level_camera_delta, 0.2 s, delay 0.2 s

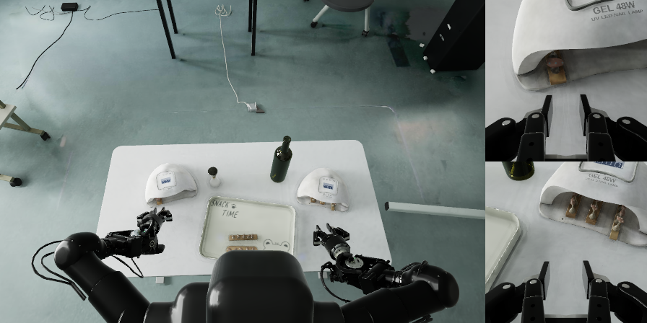R 314 1162 321, -12 68 72, 99 0 16, 39. L -348 1188 401, -4 75 66, 100 0 6, 31. Camera 1235, 0 88 47, 100 0 0

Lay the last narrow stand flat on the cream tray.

R500500500500500500501 L493505519499491500501
